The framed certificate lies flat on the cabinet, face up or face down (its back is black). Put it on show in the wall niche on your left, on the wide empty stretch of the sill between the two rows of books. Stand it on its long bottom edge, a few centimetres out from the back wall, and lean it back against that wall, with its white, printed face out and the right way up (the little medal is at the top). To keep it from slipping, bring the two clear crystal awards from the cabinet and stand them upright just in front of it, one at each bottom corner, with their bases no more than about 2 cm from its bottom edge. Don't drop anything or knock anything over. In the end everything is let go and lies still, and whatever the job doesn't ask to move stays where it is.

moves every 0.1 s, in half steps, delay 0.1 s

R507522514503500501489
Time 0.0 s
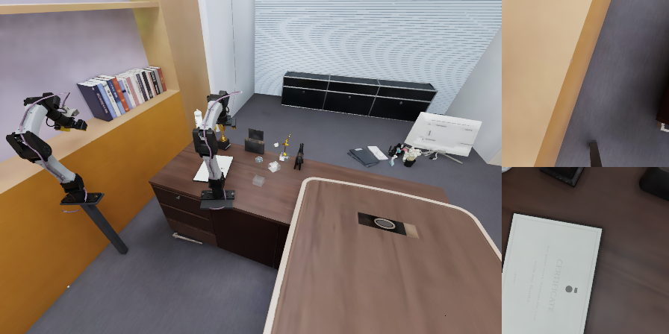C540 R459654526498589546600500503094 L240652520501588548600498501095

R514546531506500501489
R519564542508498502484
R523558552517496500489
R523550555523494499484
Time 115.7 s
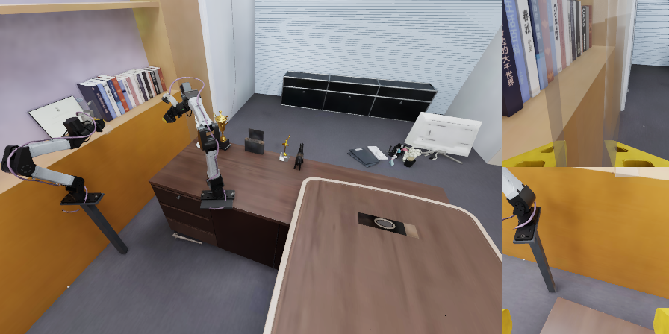C540 R381626511410543501501500600077 L262646545503496600600500497020

L396542535490446500500
L395534531492446498500
L392520523496444498500
L393504513502444499500
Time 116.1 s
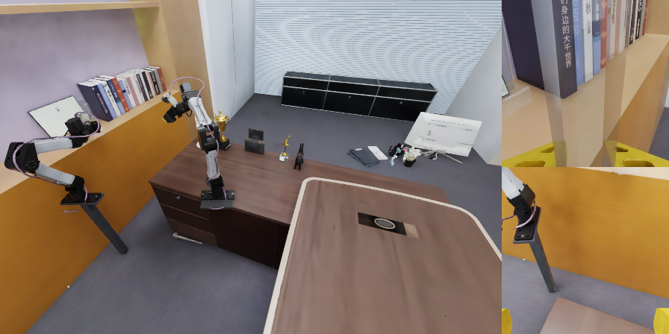C540 R381626511410543501501500600077 L248652548479502598598501521020

L391496507506442498500
L391496500506442498500
L390502495503442498500
L393508489502442499500
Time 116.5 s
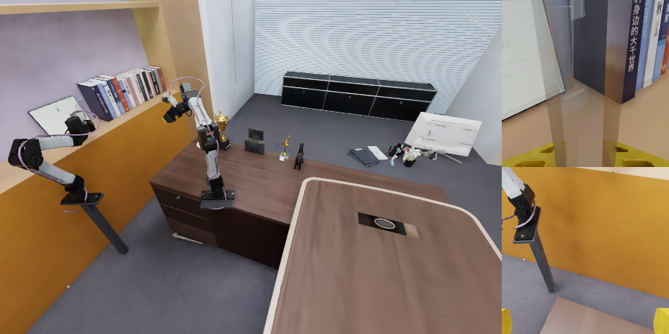C540 R381626511410543501501500600077 L233652549455501589589501545020

L394514483499440498500
L396518477499440498500
L397520474496440498500
L400524467496440498500
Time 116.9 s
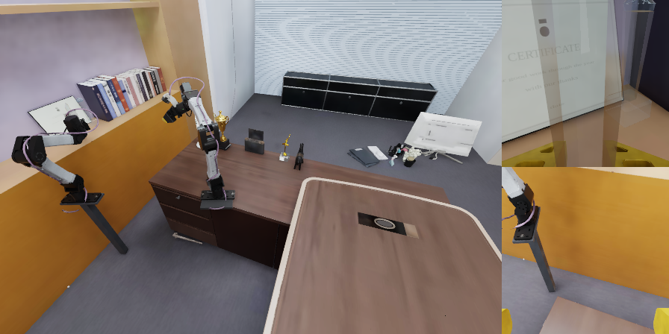C540 R381627511410544501501500600077 L219651546433500574574499567020

L402526463496438498500
L408530461496440498500
L411534459493444497500
L412538471493452497500
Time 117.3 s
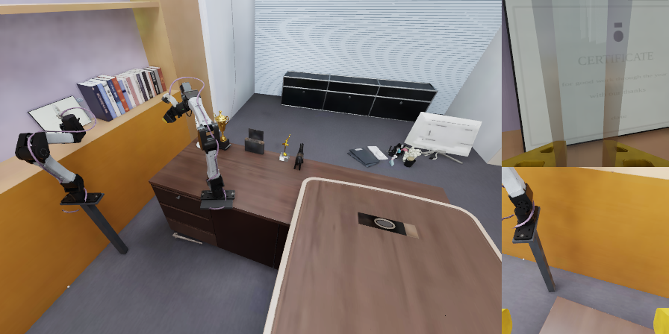C540 R381627512410544501501500600077 L205651540415498553553498585020

L413540480491460497500
L415544500491472497500
L426548512489484498500
L440548519488492496500
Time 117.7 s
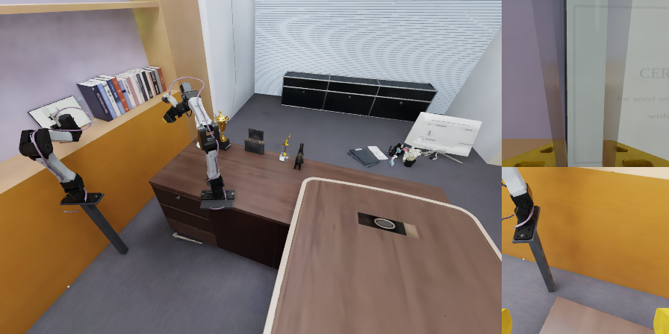C540 R381627512410544501501500600077 L192652536406498535535496594020

L454550525488498496500
L463546528488502496500
L468546527491502497500
L470546523488502496500
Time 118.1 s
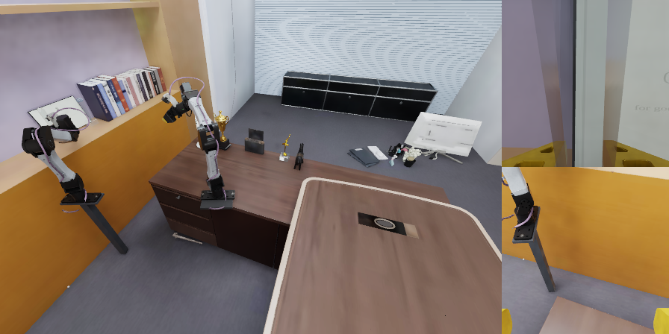C540 R381627512410544501501500600077 L185654537405497532532496595020

L476544521488500496500
L478546518489500495500
L480548516489500495500
L481552515489500495500
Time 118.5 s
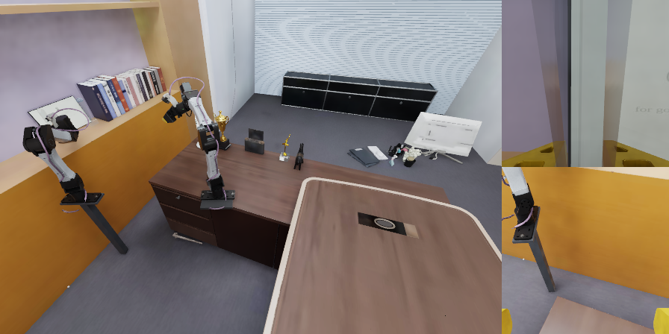C540 R381627512410544501501500600077 L183655538406497533533496594020

L479554515489500495500
L482554512488500496500
L485550510488500496500
L487548509488498496500
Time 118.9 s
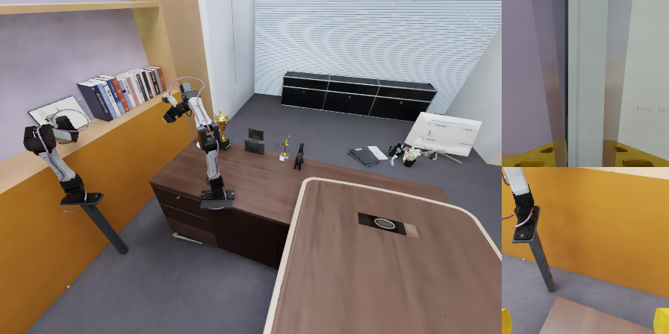C540 R381627512410544501501500600077 L181656539406497533533496594020

L490548510487498495500
L490550510487498495500
L490550510485498493500
L492544506487498495500
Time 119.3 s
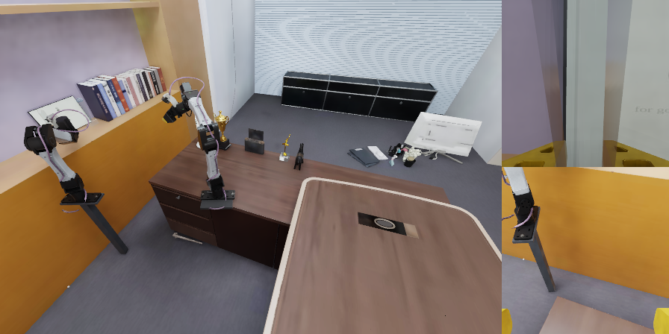C540 R381627512410544501501500600077 L181658540406497533533496594020

L494530502489498495500
L498518497493500497500
L498512497
L498512497
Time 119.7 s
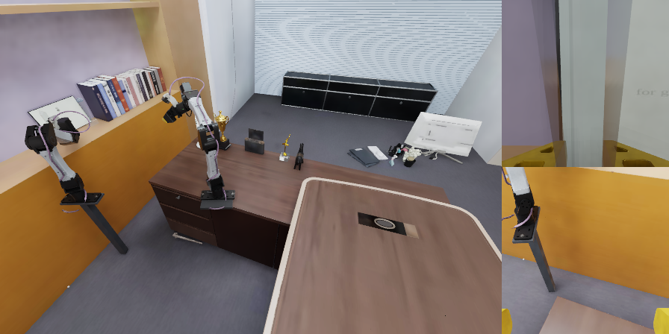C540 R381627512410544501501500600077 L180661541406499533533498594020

L501512497
L502512499
L502512499
L502512499
L502512499
L502512499
L502512499
L502510499
L502512499496500498540
L501510497496500498540
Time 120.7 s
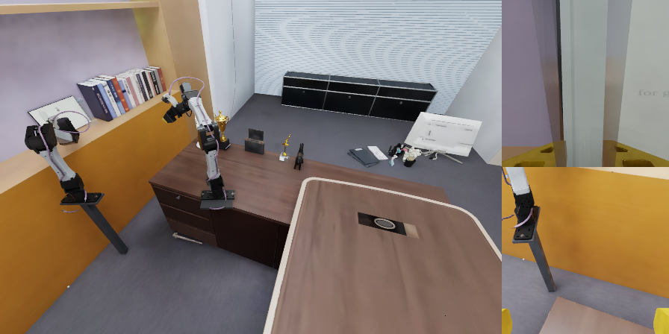C540 R381627512410544501501500600077 L180661541406499533533498594028

L502514499494500499526
L500520500491500497500
L499524503491500497500
L499524503491500497500
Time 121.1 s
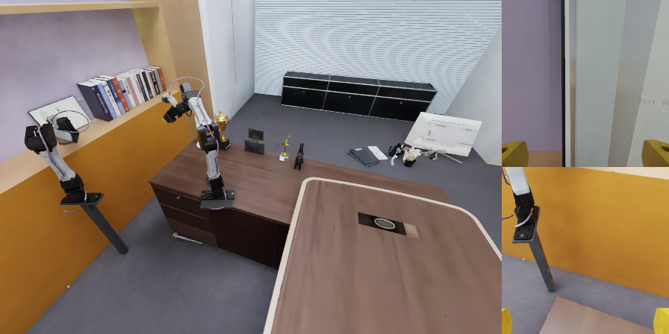C540 R381627512410544501501500600077 L180659540406498533533497594062

L499522503491500497500
L499520503493500497500
L499514503494500499500
L499512503
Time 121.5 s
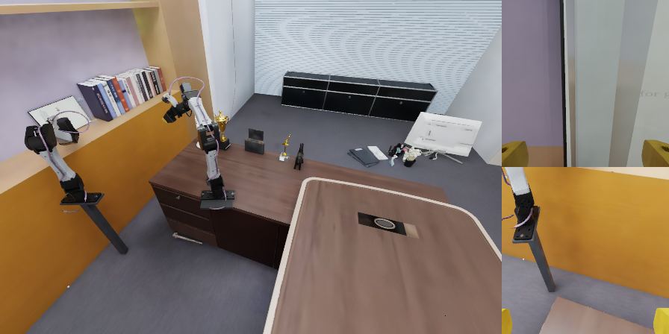C540 R381627512410544501501500600077 L180660540406499533533498594062

L499510503
L499508503
L521506495
L544500487497500499500
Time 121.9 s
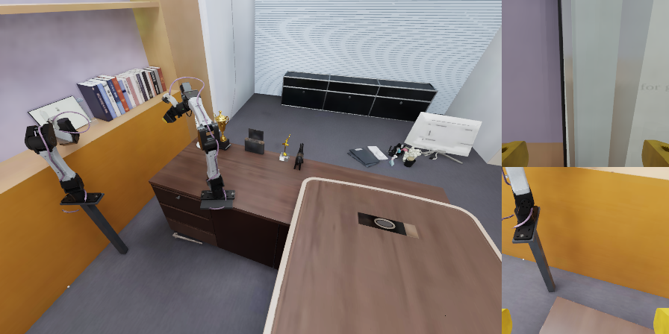C540 R381626512410544501501499600077 L180662540406500533533499594062

L562492477
L572472470
L562460462508494502506
L550466463508492502506
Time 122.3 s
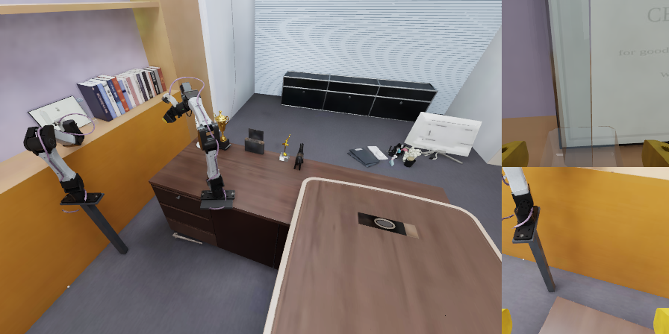C540 R381626512410544501501499600077 L190664539407502536536502593063

L541476467504492499500
L525484473503492501500
L520484476503492501500
L517484476504494499500
